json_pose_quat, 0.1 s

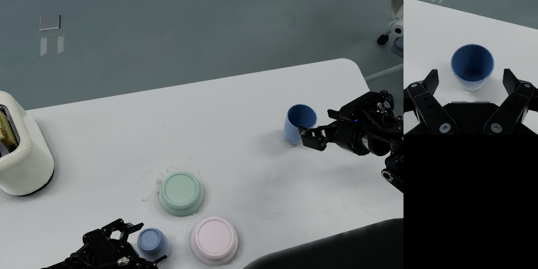R 470 -302 145, 71 23 -67, 31 -95 0, 87. L 283 128 81, 33 -69 -65, -90 -44 0, 87. Camera 87 60 914, 46 -10 -88, -21 -98 0
{"right": {"position": [0.470, -0.302, 0.145], "rotation": [0.063, -0.902, -0.145, -0.403], "gripper": 0.087}, "left": {"position": [0.283, 0.128, 0.081], "rotation": [0.224, 0.769, -0.481, 0.356], "gripper": 0.087}}

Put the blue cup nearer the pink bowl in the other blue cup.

{"right": {"position": [0.469, -0.304, 0.145], "rotation": [0.061, -0.903, -0.143, -0.401]}, "left": {"position": [0.285, 0.128, 0.081], "rotation": [0.223, 0.770, -0.479, 0.357]}}
